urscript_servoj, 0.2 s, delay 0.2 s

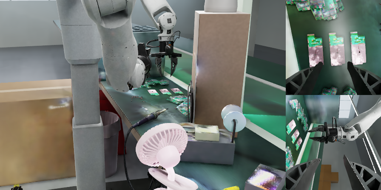R joints -70 -15 -4 -115 -58 9 -47, 221 -54 219, 49 87 -1, 1 1 100, 47. L joints -9 -48 57 -91 -46 14 -31, 375 220 81, -2 -18 -98, -100 6 1, 50. Camera -35 -1157 450, 20 93 -31, 98 -21 0
servoj([-1.2211, -0.2652, -0.0686, -2.0051, -1.0052, 0.1624, -0.8194]) # right
rq_move(109) # right
servoj([-0.1549, -0.8390, 1.0025, -1.5946, -0.8081, 0.2358, -0.5430]) # left
rq_move(99) # left

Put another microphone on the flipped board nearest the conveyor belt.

servoj([-0.2380, -0.7527, 1.0313, -1.7008, -0.8020, 0.2682, -0.5330]) # left
rq_move(69) # left
